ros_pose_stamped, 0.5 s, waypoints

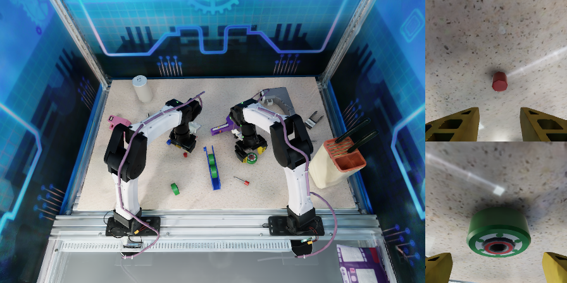R 281 -163 37, -32 -19 -93, 50 -87 0, 70. L 306 124 69, -6 4 -100, -49 -87 0, 33. Camera -164 -8 951, 49 1 -87, 0 -100 -2
right_pose: {position: {x: 0.2809, y: -0.1626, z: 0.0373}, orientation: {x: 0.948, y: 0.253, z: -0.184, w: 0.050}}
right_gripper: {position: 0.0699}
left_pose: {position: {x: 0.3058, y: 0.1236, z: 0.0692}, orientation: {x: -0.967, y: 0.253, z: 0.035, w: 0.012}}
left_gripper: {position: 0.0326}

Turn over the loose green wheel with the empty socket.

right_pose: {position: {x: 0.2827, y: -0.1630, z: 0.0164}, orientation: {x: 0.951, y: 0.258, z: -0.166, w: 0.045}}
right_gripper: {position: 0.0716}
left_pose: {position: {x: 0.3057, y: 0.1236, z: 0.0693}, orientation: {x: -0.967, y: 0.253, z: 0.034, w: 0.012}}
left_gripper: {position: 0.0333}
